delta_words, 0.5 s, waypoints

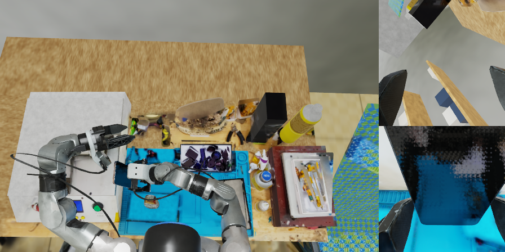R -198 978 167, -82 58 0, 0 0 100, 73. L -175 764 261, 90 28 34, -44 66 61, 82. Camera 1034, 0 94 34, 100 0 0

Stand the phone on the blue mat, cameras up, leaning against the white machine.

R left 1 down 1 away 1 tipright 2 close 36 L right 0 tipaway 0 open 1
